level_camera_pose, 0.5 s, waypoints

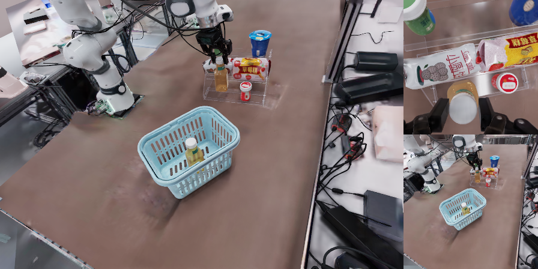R 16 532 913, 15 98 14, 88 -7 -47, 39. Camera 743, -10 74 66, 99 13 0
R504633478515598514588493453039

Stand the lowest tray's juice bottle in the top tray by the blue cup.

R509595479515598514589493454000
